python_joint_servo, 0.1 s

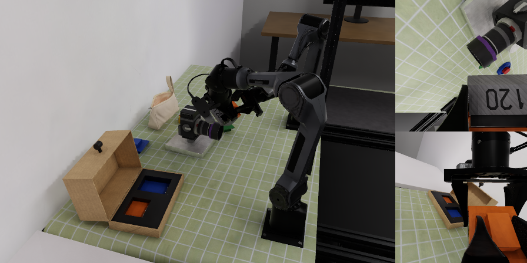R joints 57 88 -25 4 -57 -29, 223 31 214, 56 83 -3, 75 -49 45, 37. L joints -29 85 -66 -31 57 -65, 257 65 196, 18 -50 -85, 75 -49 45, 68. Camera 0 1059 745, 27 -81 -52, -95 -32 0
right.servo_j([0.999, 1.537, -0.435, 0.062, -0.998, -0.511])
right.gripper.move(0.037)
left.servo_j([-0.505, 1.483, -1.144, -0.536, 0.990, -1.129])
left.gripper.move(0.068)

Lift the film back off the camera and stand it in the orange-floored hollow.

right.servo_j([0.985, 1.399, -0.332, 0.059, -0.972, -0.509])
left.servo_j([-0.493, 1.481, -1.142, -0.538, 0.996, -1.124])
left.gripper.move(0.027)
